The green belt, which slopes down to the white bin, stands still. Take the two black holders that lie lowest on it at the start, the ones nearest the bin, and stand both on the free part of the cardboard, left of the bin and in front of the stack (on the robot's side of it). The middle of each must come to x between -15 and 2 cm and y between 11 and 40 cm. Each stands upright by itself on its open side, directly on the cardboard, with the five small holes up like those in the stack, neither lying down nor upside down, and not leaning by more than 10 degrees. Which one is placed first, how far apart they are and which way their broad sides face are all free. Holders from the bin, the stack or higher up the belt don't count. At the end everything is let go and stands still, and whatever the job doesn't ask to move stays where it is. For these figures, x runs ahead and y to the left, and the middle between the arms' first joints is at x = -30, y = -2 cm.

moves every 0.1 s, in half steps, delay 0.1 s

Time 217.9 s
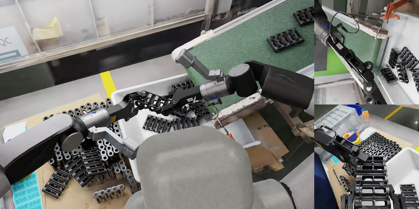C555 R504682377415553504526534590065e630639337 L492678379569535563479593471034e397633277

L506504503500502500478e499512506
L502500500500500498486
L502498502500500498487
L502498502500500500487
L502496502
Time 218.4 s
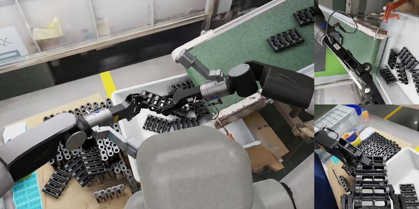C555 R504682377416553504526534591065e630638336 L493680380569536563479593471023e397634279

R500500498500500500514
R500500498500500500506
hold
hold
hold
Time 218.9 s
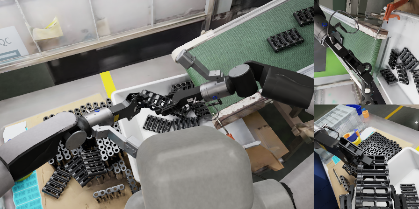C555 R504682377416553504526534591070e631638335 L493679380570535563479593471023e397634278

hold
R522486502 L482508489490494498490
R545472499 L465512478482490497490
R574470494 L445516465472482495490
R591476489 L432518456464478494490
R579488489 L425520449463476494490
R560494492 L421520448463476494490
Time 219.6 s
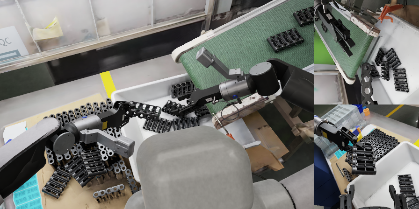C555 R518678374416554503525534591070e638642324 L481684372562549561487584447023e395638266

R531498495 L420522442461476493490
R510496504 L419522440461476491490
L416524431463474492490
L411528426463474494490
L414530421464476494490
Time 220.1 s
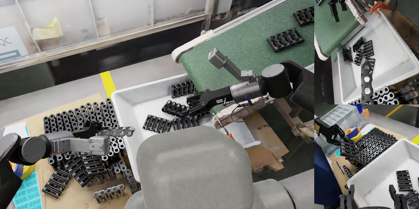C555 R524677373415553504526534590070e641645318 L460692355553567552505558419023e398650244

L412534420467476492490
L414538417471478493490
L415542411470480495490
L418544409470480495490
L419548412470480495490
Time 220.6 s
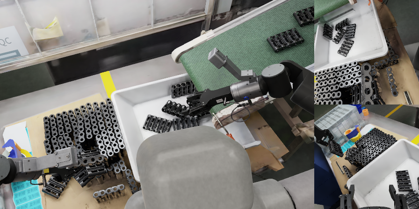C555 R524677373416553504526534591070e641645318 L439701333548579539522532408023e407662227

L430570421470480495490e524460455
L437594429468482495490
L458616448470484495490
L473626469474484496490
L491624480478490496490
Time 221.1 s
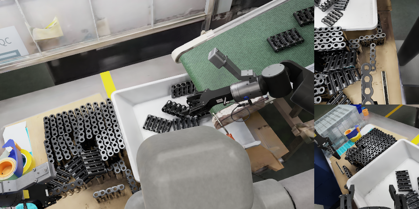C555 R524677373416553504526534591070e641645318 L424722318545585527538509408023e411657221

L494620485482494497490
L500592488490498498490
L502566488
L503540492e494510511
L503528492e499514506
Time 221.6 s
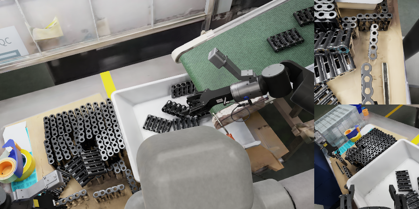C555 R524677373416553504526534591070e641645318 L422744316545587522542501409023e405654228

L502520500
L500520498
L503512496
L502504498
hold
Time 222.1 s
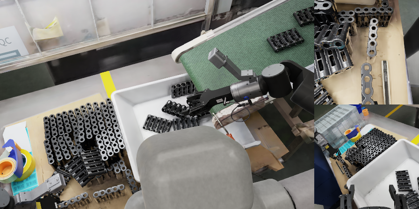C555 R524677373416553504526534591070e641645318 L422748316545587521542500409023e405655230

hold
hold
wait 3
L500502498500500500518
L498502500500500500518
L496478497500500500515
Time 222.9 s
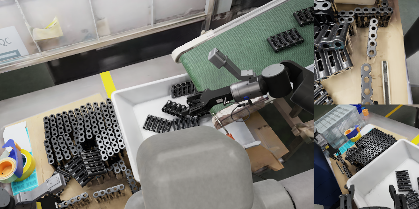C555 R524677373416553504526534591070e641645318 L423749316545587521542500409031e405655229

L496452499
L495428503
L494416501
L494426501
L493440503
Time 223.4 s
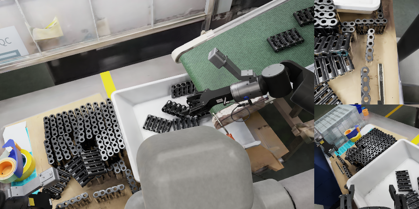C555 R524677373416553504526534591070e641645318 L422734315546587520541499409040e408657225

L498468502
L499488504
hold
hold
hold
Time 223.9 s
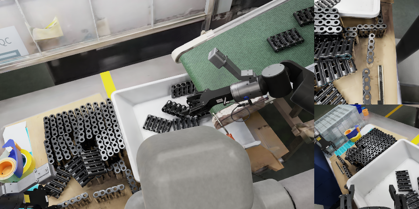C555 R524677373416553504526534591070e641645318 L421729316545587521542500409040e409658223

hold
hold
hold
hold
hold
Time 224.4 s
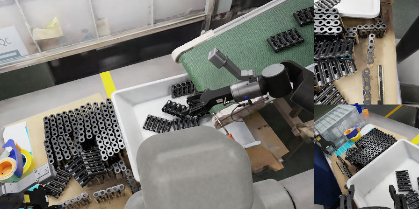C555 R524677373416553504526534591070e641645318 L421729316545587521542500409040e409658223

hold
hold
hold
hold
hold
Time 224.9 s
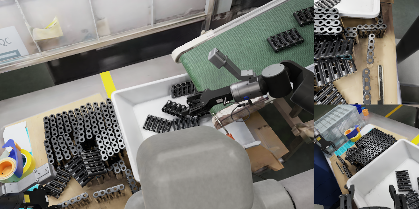C555 R524677373416553504526534591070e641645318 L421729316545587521542500409040e409658223

done
